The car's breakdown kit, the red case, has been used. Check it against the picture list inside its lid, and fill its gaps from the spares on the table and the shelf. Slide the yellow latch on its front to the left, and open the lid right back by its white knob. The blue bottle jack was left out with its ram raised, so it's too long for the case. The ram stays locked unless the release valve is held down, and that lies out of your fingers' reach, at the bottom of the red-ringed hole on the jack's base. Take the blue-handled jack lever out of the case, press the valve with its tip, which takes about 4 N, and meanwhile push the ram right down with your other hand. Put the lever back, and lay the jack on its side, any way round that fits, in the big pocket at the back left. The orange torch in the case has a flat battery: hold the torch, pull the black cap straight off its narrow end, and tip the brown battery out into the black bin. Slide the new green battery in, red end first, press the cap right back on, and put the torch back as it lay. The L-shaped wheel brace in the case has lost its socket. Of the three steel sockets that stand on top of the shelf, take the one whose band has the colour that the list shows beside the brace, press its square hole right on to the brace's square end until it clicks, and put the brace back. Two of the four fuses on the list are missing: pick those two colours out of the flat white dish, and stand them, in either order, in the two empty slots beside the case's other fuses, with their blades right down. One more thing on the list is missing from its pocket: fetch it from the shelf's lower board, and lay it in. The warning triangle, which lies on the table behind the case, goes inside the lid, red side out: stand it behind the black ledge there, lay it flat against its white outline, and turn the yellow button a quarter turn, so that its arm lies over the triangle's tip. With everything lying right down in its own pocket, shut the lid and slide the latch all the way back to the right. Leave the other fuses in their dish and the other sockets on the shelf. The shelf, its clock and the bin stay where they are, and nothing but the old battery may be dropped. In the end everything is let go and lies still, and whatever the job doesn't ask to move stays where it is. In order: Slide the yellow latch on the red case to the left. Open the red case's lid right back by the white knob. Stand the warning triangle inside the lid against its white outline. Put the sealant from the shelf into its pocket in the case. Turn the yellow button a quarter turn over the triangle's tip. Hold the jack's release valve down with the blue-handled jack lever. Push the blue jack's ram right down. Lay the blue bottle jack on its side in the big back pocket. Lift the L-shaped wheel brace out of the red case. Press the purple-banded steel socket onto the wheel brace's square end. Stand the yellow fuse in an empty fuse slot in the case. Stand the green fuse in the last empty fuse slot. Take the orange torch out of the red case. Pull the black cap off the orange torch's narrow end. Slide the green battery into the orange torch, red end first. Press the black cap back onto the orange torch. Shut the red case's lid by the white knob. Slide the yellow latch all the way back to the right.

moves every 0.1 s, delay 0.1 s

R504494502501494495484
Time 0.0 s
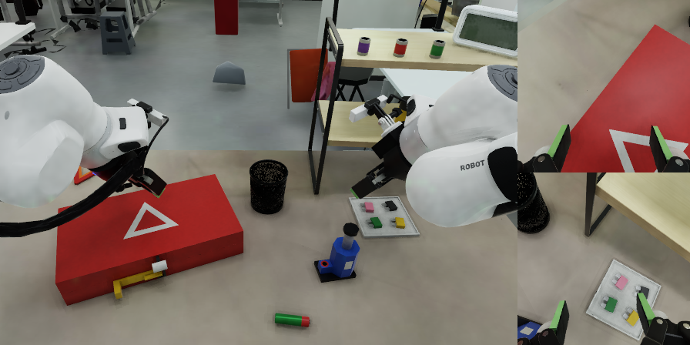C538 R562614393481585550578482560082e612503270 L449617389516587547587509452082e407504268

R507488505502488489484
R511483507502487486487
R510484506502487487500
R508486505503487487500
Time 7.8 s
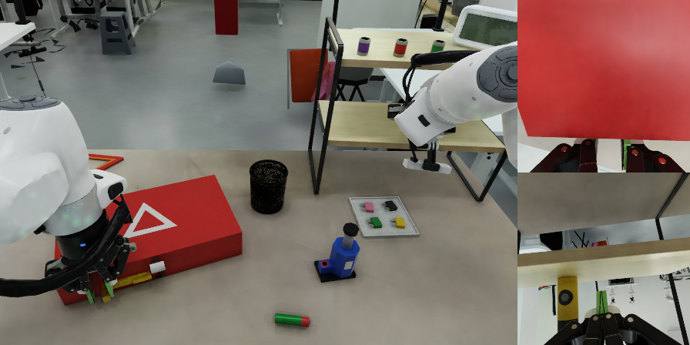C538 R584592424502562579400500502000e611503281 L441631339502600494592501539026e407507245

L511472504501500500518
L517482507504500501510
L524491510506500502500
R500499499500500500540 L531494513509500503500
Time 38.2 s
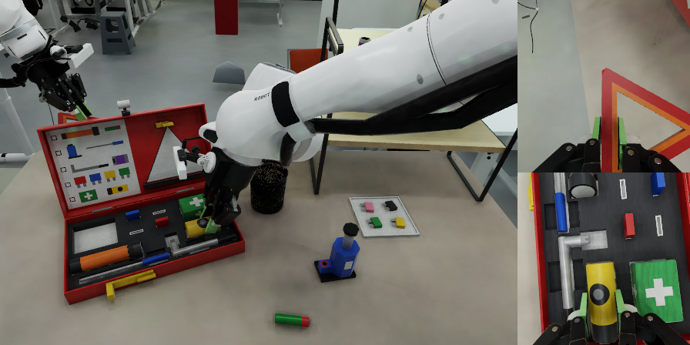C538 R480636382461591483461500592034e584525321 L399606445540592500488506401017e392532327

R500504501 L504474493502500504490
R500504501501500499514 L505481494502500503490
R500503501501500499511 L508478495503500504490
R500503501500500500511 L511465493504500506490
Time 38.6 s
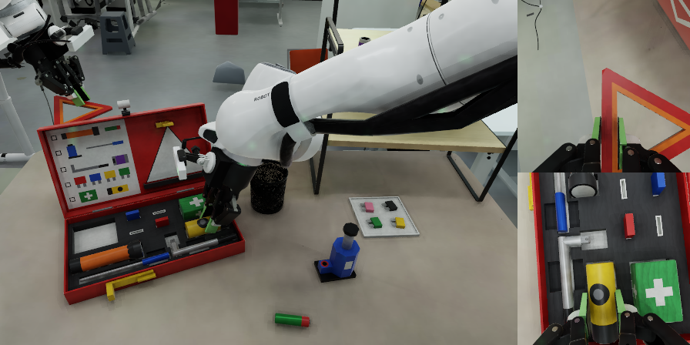C538 R480636382461591484461499592040e584525321 L402595443535593504487509401017e395526322

R501503498 L507475492502500504490
R501502497 L508483494502501503490
R501502497 L511480495503501504490
R501501497 L517467491504500505490
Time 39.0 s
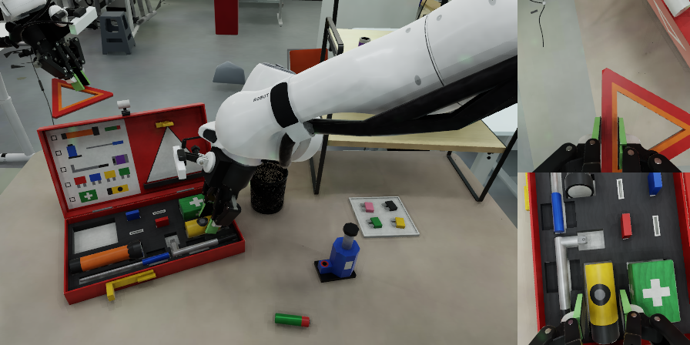C538 R480637383461591484461500592045e584525322 L406584440530595508485513402017e399521316

R501501497 L512477492502500504490
R501485497 L514480491503501505490
R501469497 L523473491506502508490
R507464498506498498518 L530467487508502509490
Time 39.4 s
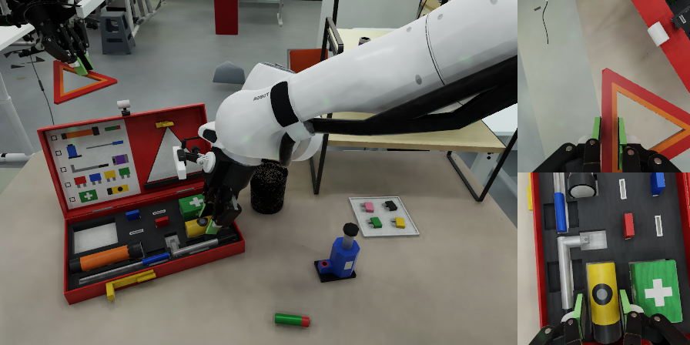C538 R480633382461591484461500592045e584523319 L414572437523597513482517403017e402516309

R514471497511495496518 L524476486506501508490
R521493494515493495514 L516491493506501507490
R521499494517493495505 L521490494506502507490
R523502494517493495500 L525487489506502508490
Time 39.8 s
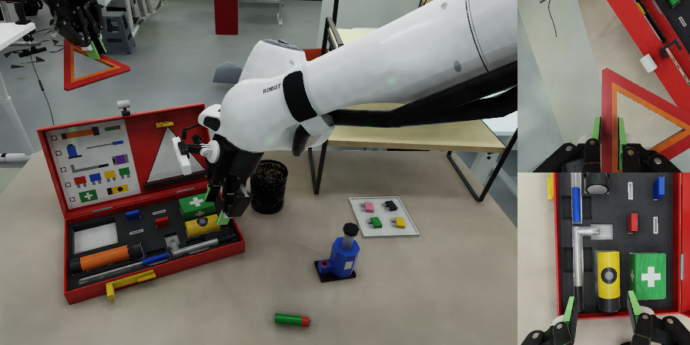C538 R487627381468595497452486586062e587517310 L424564433513597521477523405017e407511300

R521501492517493494500 L523489489506502507490
R522500492517494494500 L524495492507502507490
R521500492517494494500 L525498490507502507490
R522499490517493493500 L525501489507502507490
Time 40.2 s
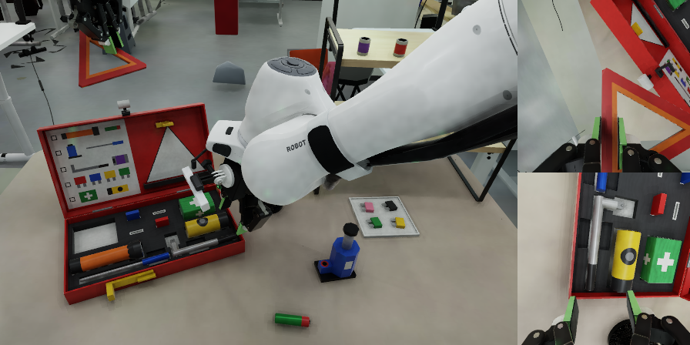C538 R495628378474595514442473577062e590512302 L433561429505596528472528408017e410508293

R521498489517493493500 L525503489507503507490
R521497487516493492500 L524507490507503507490
R521498486516493492500 L525509490507503507490
R520496485516493492500 L522513490507503506490
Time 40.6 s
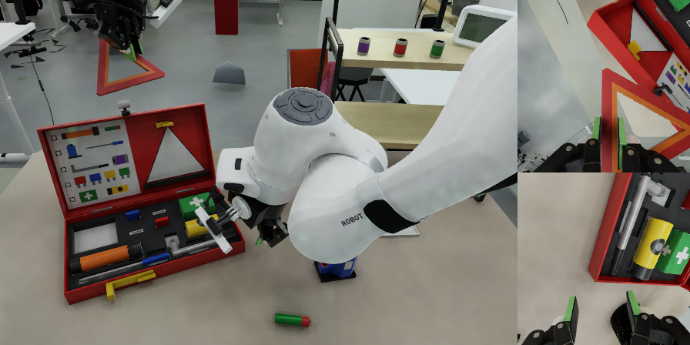C538 R505629372483592535429464560062e594508292 L445563424496593537464533413017e413506285

R518496483516493492500 L521515491507503506490
R519495481514493491500 L519518491508504506490
R518494481514493491500 L519519491508504506490
R518493481513492491500 L517521491508504505490
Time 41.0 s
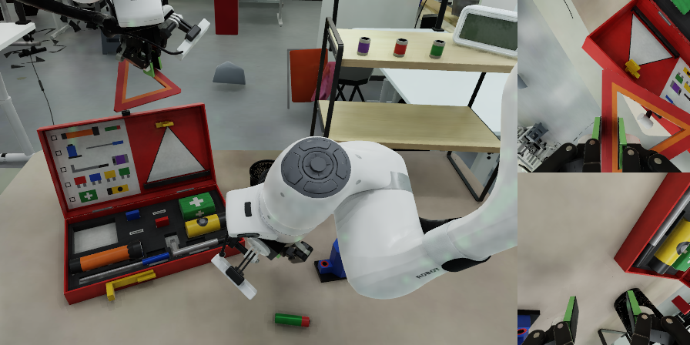C538 R512629364489585552418463543062e598505284 L453570420491588546456538419017e414505281

R519492480512491491500 L515522493508504505490
R520492482510491491500 L514523493508504505490
R521492483509491491500 L513524493508504506490
R523493486508491491500 L512524493508504505490
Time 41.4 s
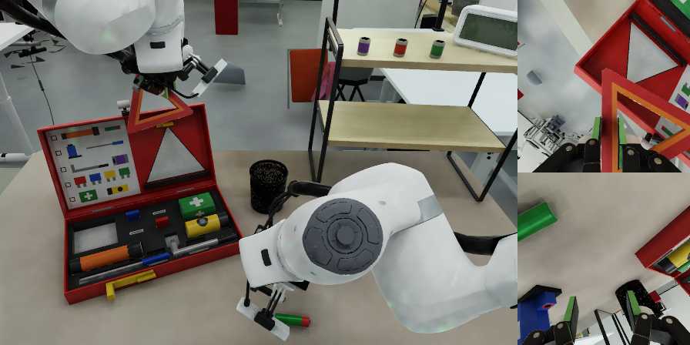C538 R521628356492578562408470525062e604504274 L459579417487582555448542426017e415505278

R524492488508491491500 L511525494508504505490
R526492491507490491500 L509526494509505505490
R527493493506490491500 L509526495511506506490
R528494497504489492500 L509526496512507506490
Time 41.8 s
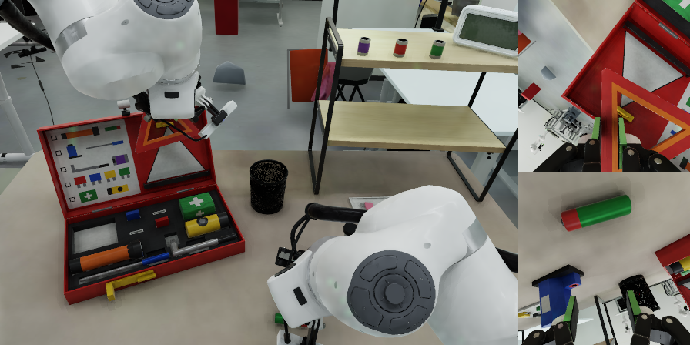C538 R531626352493573568402482509062e610504265 L463590415485574566439545435017e416505279

R528495500503488492500 L508527496513507506490
R526496502503489494500 L507524497512507505490
R521496502503492495500 L506521498511506504490
R517496502502493496500 L504516499509505504490
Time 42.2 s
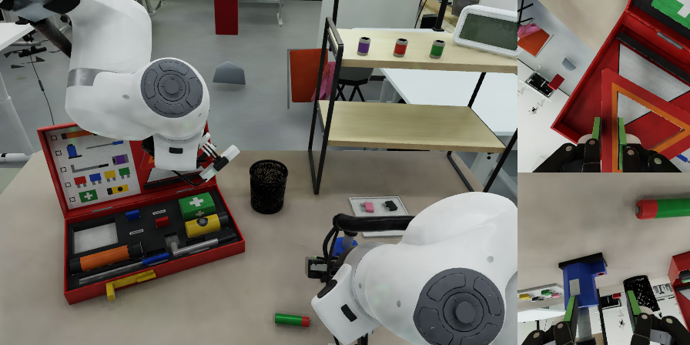C538 R542625352490571569401493493062e616505258 L466600413486561578430549449017e416505281

R509496503501496498500 L503508500506503502490
R508496503501497499500 L503507499504503501490
R508497503502496498500 L503506499504503502490
R509496502501496499500 L503510498505503502490
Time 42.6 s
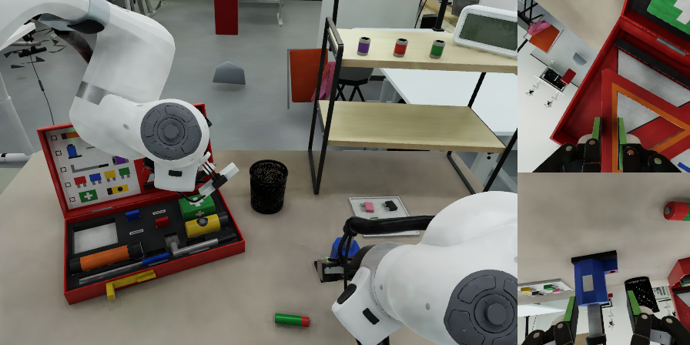C538 R545625353488571569401497487062e619506255 L466603413487555583426550455017e417506283

R508496502501497499500 L503509499504502502490
R507496503501497499500 L504506500504502502490
R508497503502497499500 L503506499504502502490
R508497503501497499500 L504507498504503501490
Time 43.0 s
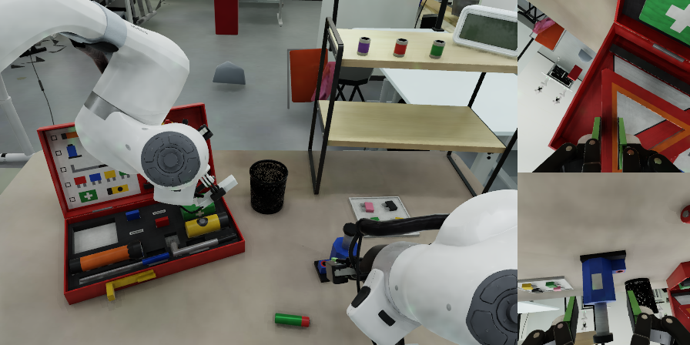C538 R548625353486571569402499482062e620506253 L467606412487550586423549460017e417506285

R505497502 L503505498503502500490
R501496501
R500496502
R500496501
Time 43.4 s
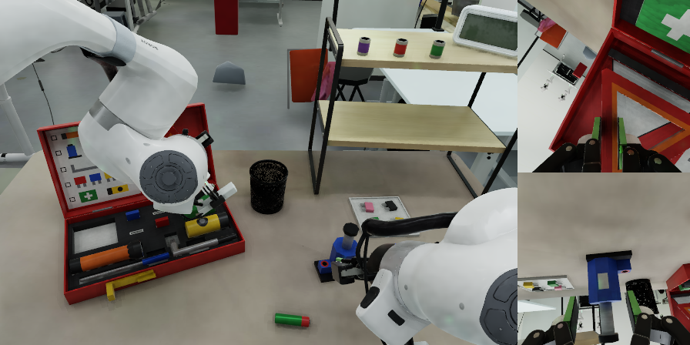C538 R550625353486571569402500480062e620506252 L467608412489548587422550462017e417506286

R500497501
R500497501
R500498501
hold
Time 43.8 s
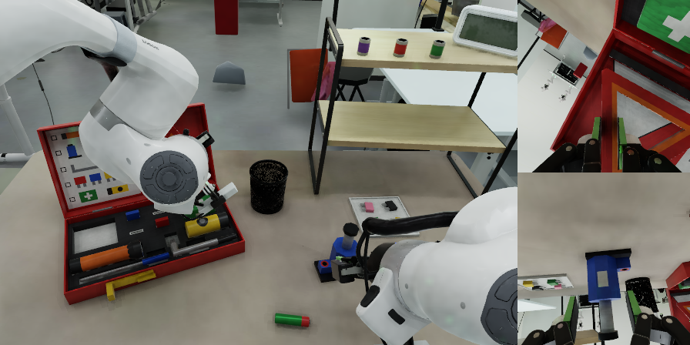C538 R549624353486571569402499480062e621506252 L467608412489548587422550462017e417507286

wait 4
L498505506
L496511511
L495515514
L496512512500499501490
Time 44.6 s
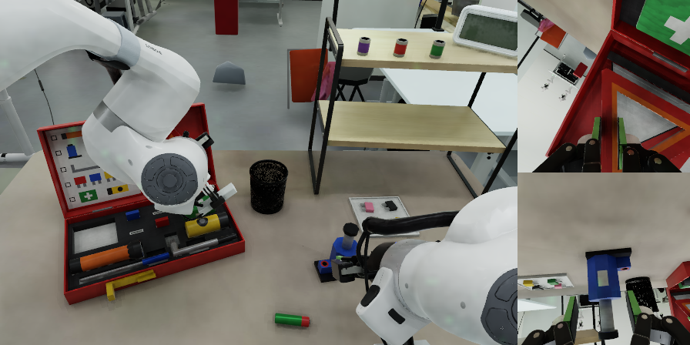C538 R550624353486571569402499480062e621507252 L466612415489548587422550462017e417507290

L498504507
L499503504499500500490
L499504503498501499490
L498506503495501498490
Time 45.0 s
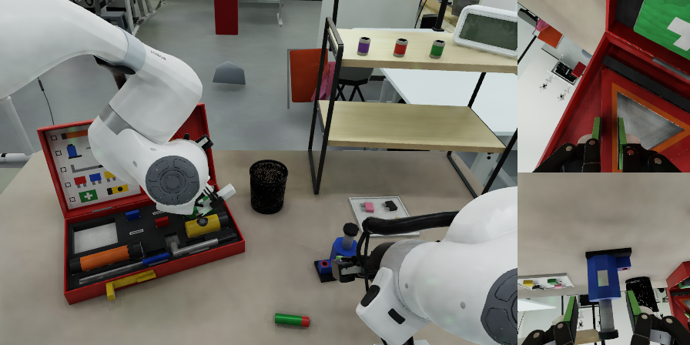C538 R550624353486571569402499480062e621507252 L466613417488548587422550462017e417509294

L498506503493500497490
L497505503491500497490
L498503504490500497490
L498503504489500496490
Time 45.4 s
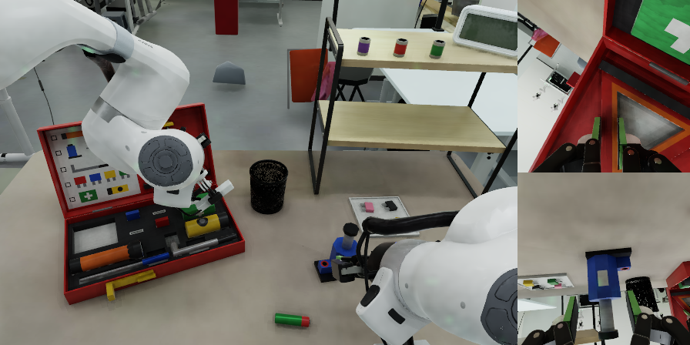C538 R550624353486571569402499480062e621507252 L465615418491558581425549456018e416509295

L498502505489500496490
L499502503493500498490
hold
hold
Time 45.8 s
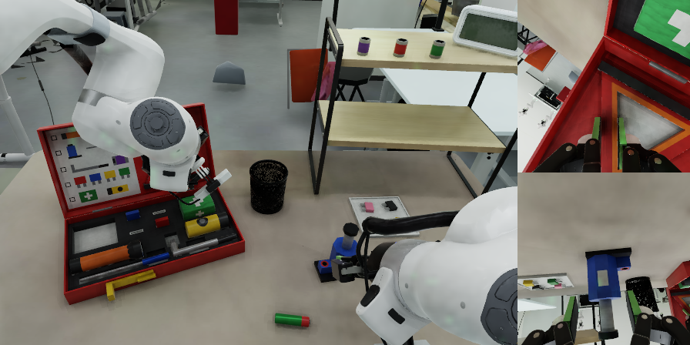C538 R550624353486571569402499480062e621507252 L464616420493566575426547452017e415509297

hold
hold
hold
L499500499500500500514
